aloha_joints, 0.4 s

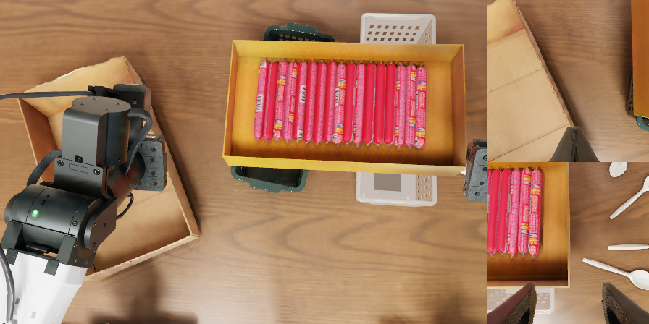R joints -2 68 64 -53 -1 0, 297 -270 241, 55 -4 -83, -6 -100 0, 45. L joints -13 71 68 -54 -5 -9, 310 197 240, 54 -2 -84, -4 -100 0, 0. Camera 144 -3 875, 21 9 -97, 2 -100 -9
[-0.232, 1.246, 1.190, -0.948, -0.087, -0.151, 0.00, -0.039, 1.186, 1.121, -0.931, -0.012, -0.005, 0.49]

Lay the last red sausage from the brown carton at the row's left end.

[-0.184, 1.185, 1.144, -0.944, -0.057, -0.097, 0.00, -0.039, 1.186, 1.121, -0.931, -0.012, -0.005, 0.49]
